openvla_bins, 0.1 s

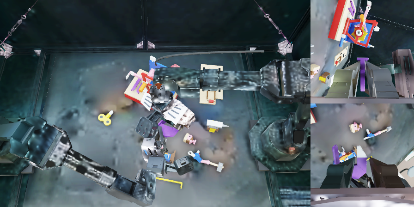R 65 67 843, 25 62 74, 71 41 -58, 30. L 16 85 859, 23 -78 58, -23 -62 -75, 7. Camera 961, 1 -45 -89

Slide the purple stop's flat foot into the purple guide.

128 126 124 128 127 128 134 128 128 128 128 128 128 0
